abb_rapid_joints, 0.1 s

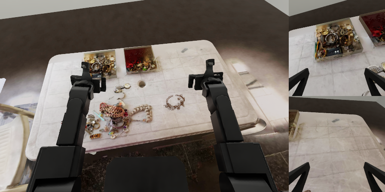R joints -6 8 0 -86 0 0 33, 616 -270 150, 86 -9 -50, -2 -99 14, 99. L joints 6 -8 0 85 0 0 -34, 612 269 136, 84 9 -53, 1 -99 -14, 99. Torso joints 20. Base. Camera 217 27 650, 50 -2 -87, -2 -100 1
T_ROB_R: MoveAbsJ [-6.5,7.9,-0.4,-86.4,0.5,0.0,33.4], vmax, fine, tool0;
T_ROB_R: g_MoveTo 99.2;
T_ROB_L: MoveAbsJ [6.4,-8.1,0.0,85.0,-0.3,-0.2,-33.8], vmax, fine, tool0;
T_ROB_L: g_MoveTo 99.4;
Set_torso [20.0];
Set_base [0.0,0.0,0.0];

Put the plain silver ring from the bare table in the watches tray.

T_ROB_R: g_MoveTo 99.1;
Set_base [10.3,0.4,-0.5];
